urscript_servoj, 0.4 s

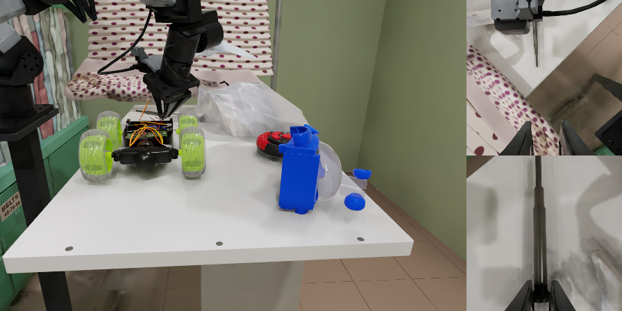R joints 51 153 139 -65 -27 -82, 289 243 27, -25 42 -87, 72 69 12, 14. L joints 53 55 64 -89 23 100, 137 304 220, 41 -10 -91, -70 -67 -25, 21. Camera 332 -467 195, 14 92 -36, 99 -14 3
servoj([0.8857, 2.6786, 2.4326, -1.1387, -0.4769, -1.4377]) # right
rq_move(219) # right
servoj([0.9319, 0.9600, 1.1231, -1.5527, 0.4030, 1.7508]) # left
rq_move(201) # left

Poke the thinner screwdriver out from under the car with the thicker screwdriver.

servoj([0.8417, 2.4081, 2.3518, -1.2958, -0.4697, -1.3276]) # right
rq_move(255) # right
rq_move(202) # left
